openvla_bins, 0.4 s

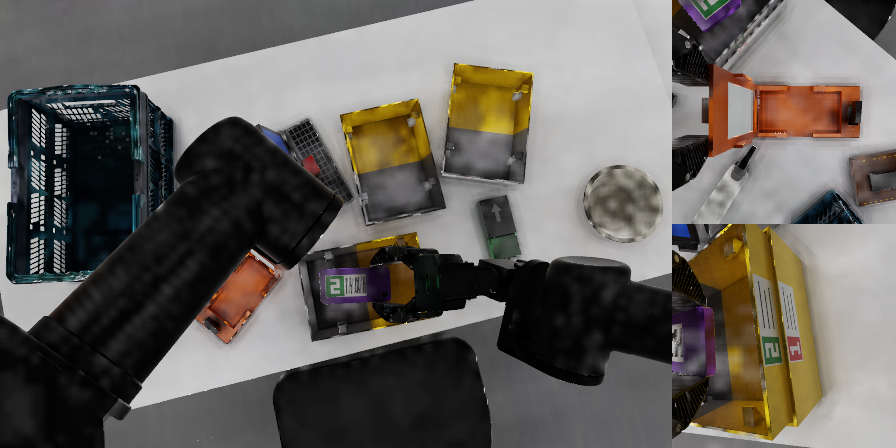R 71 100 767, -58 13 80, 5 99 -13, 58. L -109 28 717, -7 21 97, -80 -60 7, 43. Camera 853, -1 -12 -99

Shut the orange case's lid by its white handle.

128 130 143 128 128 128 44 128 129 134 128 128 128 110
